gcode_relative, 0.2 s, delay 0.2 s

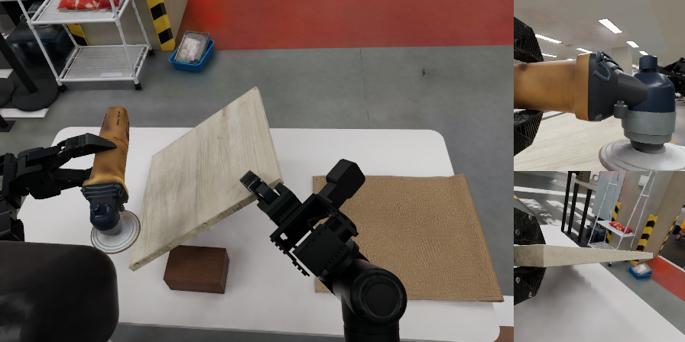R 444 -121 260, 72 52 -46, -17 -51 -84, 17. L 445 120 344, 38 -92 -4, -1 4 -100, 50. Camera 17 -207 886, 59 10 -80, 7 -100 -7

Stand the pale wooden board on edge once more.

T1 G91 G1 X-22.2 Y7.3 Z-13.2 A2.6 B0.6 C-4.2 S0.5
T2 G91 G1 X-16.5 Y-13.9 Z-8.3 A0.0 B0.2 C-3.3 S8.5
